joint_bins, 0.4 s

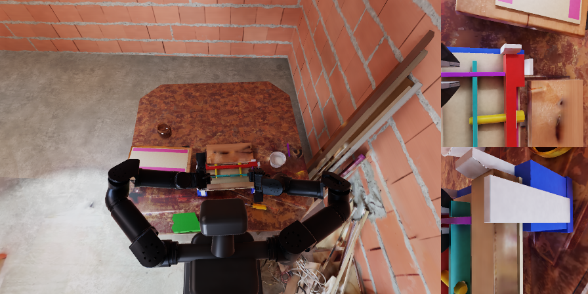R joints -79 -61 110 -124 67 -3 59, 450 -194 95, 63 1 -77, -1 100 0, 15. L joints -94 43 -114 -126 149 -3 71, 390 86 131, 34 1 -94, 2 -100 0, 17. Camera -90 4 1328, 49 -1 -87, -4 -100 -1

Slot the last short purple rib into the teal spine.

126 126 127 124 126 127 130 43 128 128 128 128 128 128 128 44
